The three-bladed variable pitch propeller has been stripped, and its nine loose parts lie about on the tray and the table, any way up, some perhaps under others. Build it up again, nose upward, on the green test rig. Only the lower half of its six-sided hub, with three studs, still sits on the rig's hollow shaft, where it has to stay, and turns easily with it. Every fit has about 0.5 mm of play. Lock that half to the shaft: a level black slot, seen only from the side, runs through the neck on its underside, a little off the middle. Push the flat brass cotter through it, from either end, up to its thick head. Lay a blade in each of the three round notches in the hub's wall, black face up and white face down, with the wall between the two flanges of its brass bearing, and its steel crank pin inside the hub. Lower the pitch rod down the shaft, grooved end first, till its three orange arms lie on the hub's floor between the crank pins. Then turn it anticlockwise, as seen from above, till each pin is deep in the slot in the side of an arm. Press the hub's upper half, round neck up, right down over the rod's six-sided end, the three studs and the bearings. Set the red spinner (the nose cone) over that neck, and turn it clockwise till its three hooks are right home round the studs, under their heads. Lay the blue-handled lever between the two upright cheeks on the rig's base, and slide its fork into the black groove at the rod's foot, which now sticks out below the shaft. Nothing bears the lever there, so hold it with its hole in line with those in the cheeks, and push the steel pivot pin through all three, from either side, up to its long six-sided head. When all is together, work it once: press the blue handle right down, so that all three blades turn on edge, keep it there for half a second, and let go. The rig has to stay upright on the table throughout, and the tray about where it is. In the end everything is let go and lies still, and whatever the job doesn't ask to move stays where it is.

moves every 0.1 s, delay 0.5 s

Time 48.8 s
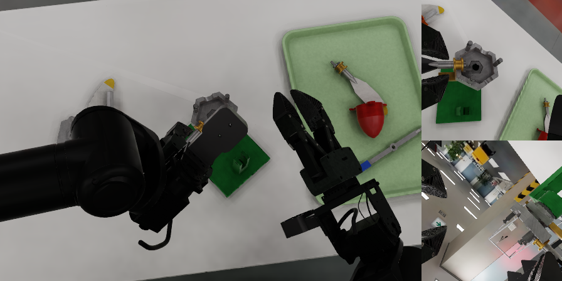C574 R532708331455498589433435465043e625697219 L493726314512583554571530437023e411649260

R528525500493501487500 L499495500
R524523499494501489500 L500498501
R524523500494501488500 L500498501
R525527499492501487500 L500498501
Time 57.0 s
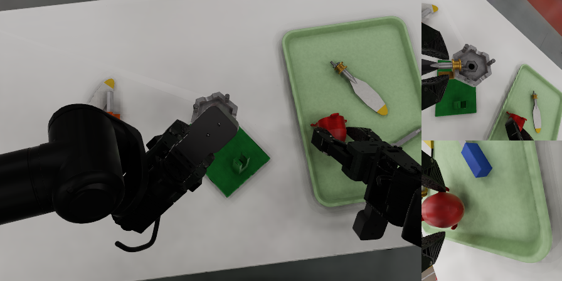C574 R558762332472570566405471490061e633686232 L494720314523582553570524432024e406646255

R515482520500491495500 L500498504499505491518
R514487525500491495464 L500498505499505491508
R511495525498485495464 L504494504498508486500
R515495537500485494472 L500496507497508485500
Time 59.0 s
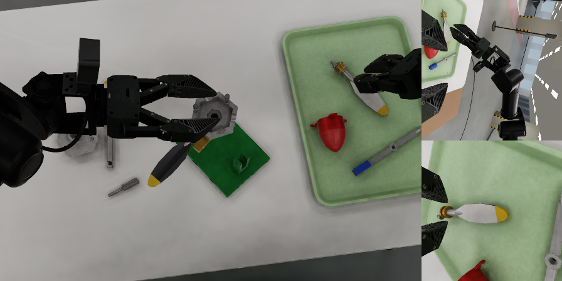C574 R573759359455582535428490432028e624675262 L505703321599512501505472404048e404666247

L503496505499504492500
L503496505499504492500
L501499504499503495500
L500501503
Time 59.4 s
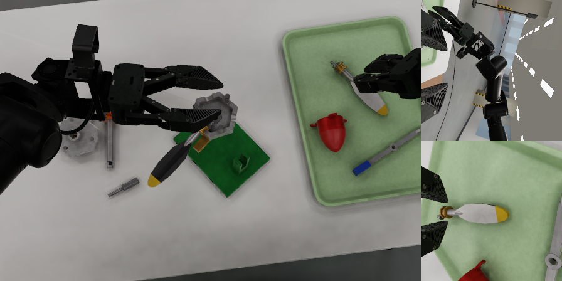C574 R573759359455582536427490432028e624675262 L506701323600496492492472404048e413673253

hold
hold
hold
R497506502499500500500
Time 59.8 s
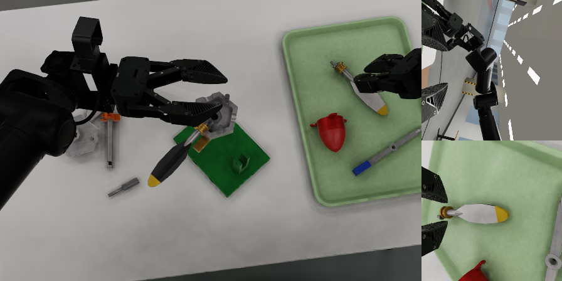C574 R573759359455582536427490432028e624675262 L507699324598487486483472406048e418676256

R495511503498501500500
R493511502
R495508502
R497507503
R496506503500500501500
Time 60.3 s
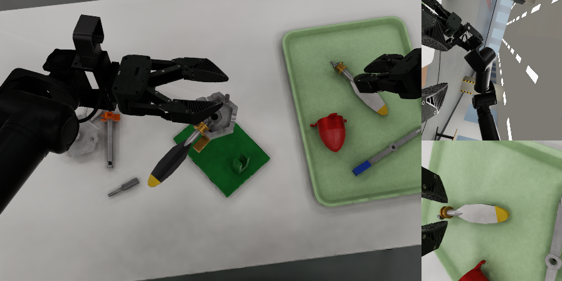C574 R574759359456582535427490432028e623675262 L507699324598486486482472406048e420676257

R496506502
R497506502
R496506502
R497504501
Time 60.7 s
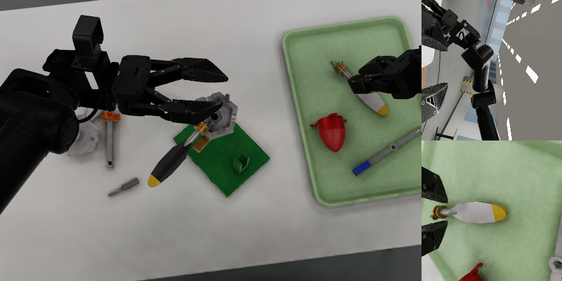C574 R572763360456583534427489433028e620677264 L507699324598486486482472406048e420676257

R498501501500500500471
R500500501500500500471
R500499500500500500481
R500500500500500500489
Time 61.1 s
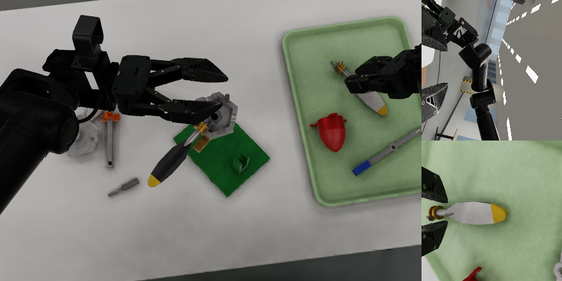C574 R570766361456583534427489433028e618678265 L507699324598486486482472406048e420676257

R500500500500500500489
R500500500500500500489
hold
hold
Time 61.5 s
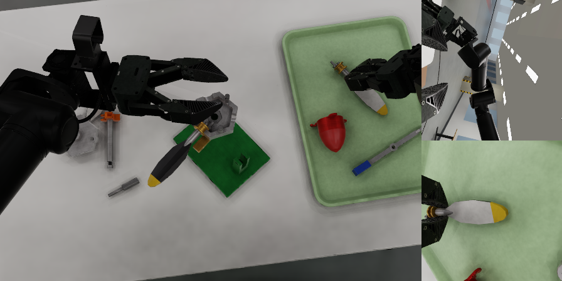C574 R570766361456583534427488433012e618678265 L507699324598486486482472406048e420676257

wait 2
R500488500
R500477500
R497466502501499503490
R494463500501497505490
R489457496501495508490
R484450494501494511490
R482447493502493513490
R481448492502492514490
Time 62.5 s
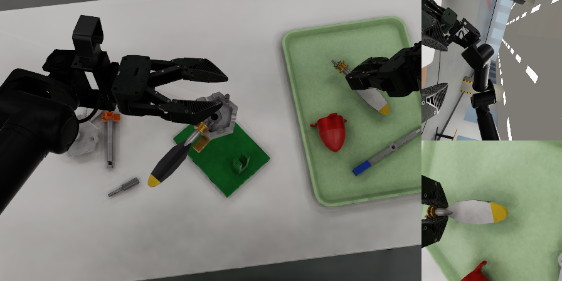C574 R569759360454582533427487433012e620676265 L507699324598486486482472406048e420676257

R479450490502492515490
R477451490502491515490
R476454489502491516490
R476455489501491516490
